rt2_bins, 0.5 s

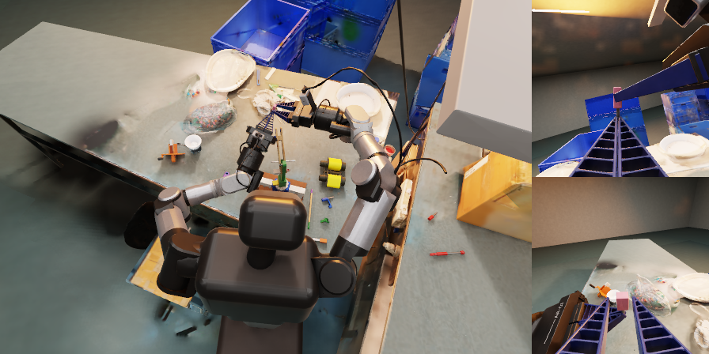R 576 -8 413, 29 95 -7, 96 -29 -3, 30. L 574 5 381, 81 -35 46, -30 -94 -19, 3. Camera -172 -22 1221, 49 3 -87, 8 -100 1

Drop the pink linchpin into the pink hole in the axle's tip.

0 128 128 127 128 128 128 255 128 128 128 128 128 128 255
